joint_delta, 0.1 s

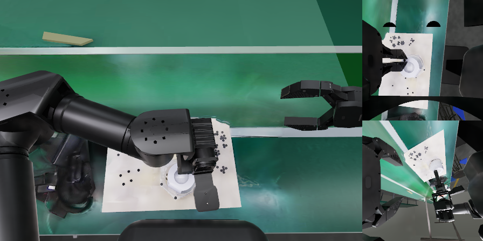R joints 23 -81 -26 -98 -13 -65 51, 370 -246 303, 23 83 -50, 27 44 86, 108. L joints -95 22 -96 -130 0 25 -87, 238 -28 147, 0 0 -100, -9 100 0, 9. Camera 153 2 762, 37 0 -93, 0 -100 0

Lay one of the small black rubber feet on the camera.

R500500500500500500500499 L488498487501512500516495
